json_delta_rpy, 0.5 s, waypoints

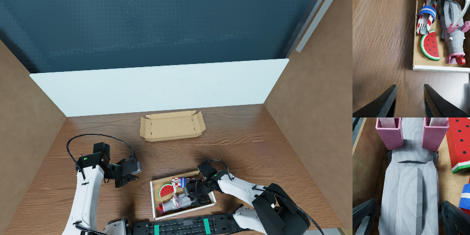R 121 -57 39, -17 66 -73, 97 23 -2, 70. L 203 188 194, 13 -56 -82, -98 -19 -2, 30. Camera -45 9 872, 65 -4 -76, -8 -100 -2

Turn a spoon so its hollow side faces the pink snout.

{"right": {"position": {"x": 13.0, "y": -8.8, "z": 56.1}, "rotation": {"roll": -0.6, "pitch": -2.7, "yaw": -0.7}, "grip": 0.75}, "left": {"position": {"x": -2.5, "y": -2.1, "z": -2.0}, "rotation": {"roll": 0.3, "pitch": 0.4, "yaw": 0.0}}}
